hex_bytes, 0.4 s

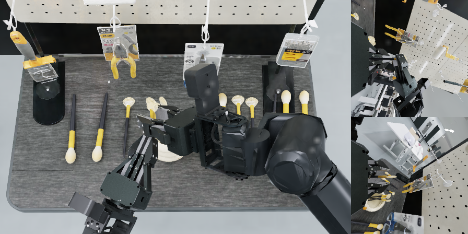R -44 852 359, -69 55 47, 71 39 59, 36. L -53 888 320, 41 -23 88, 83 -30 -46, 7. Camera 1143, 0 92 39, 100 0 0

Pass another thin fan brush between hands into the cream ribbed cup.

8007FD8178117FC7FCFFF8008017FD800800800FFF
